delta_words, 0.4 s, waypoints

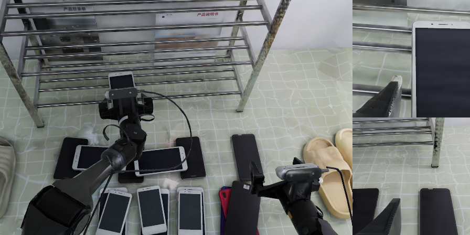R 279 710 325, -11 38 92, 99 0 12, 100. L -105 811 577, -18 41 89, 98 1 19, 100. Camera 903, 5 84 54, 100 -6 0

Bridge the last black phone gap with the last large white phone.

R open 1 L left 5 down 9 away 14 tipaway 0 open 1
